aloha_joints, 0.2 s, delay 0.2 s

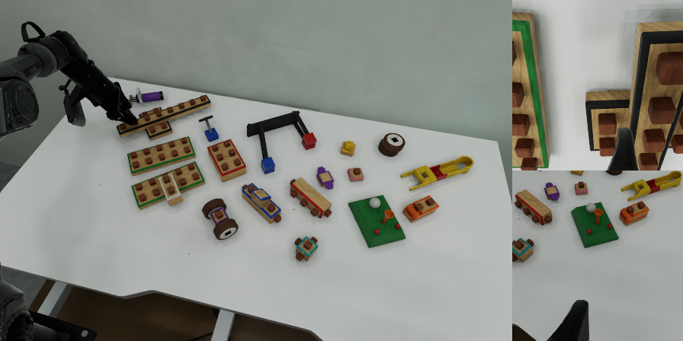R joints 1 1 -27 4 69 -11, 83 -282 305, 78 5 -63, 13 -99 8, 100. L joints 22 149 -122 -20 61 -101, 518 412 71, 23 -25 -94, 77 63 2, 48. Camera 21 -22 643, 56 12 -82, 21 -98 0
[0.383, 2.598, -2.136, -0.352, 1.070, -1.757, 0.48, 0.015, 0.019, -0.466, 0.064, 1.203, -0.185, 1.00]

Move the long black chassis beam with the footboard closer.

[0.389, 2.617, -2.164, -0.364, 1.086, -1.768, 0.47, 0.015, 0.019, -0.466, 0.064, 1.203, -0.185, 1.00]
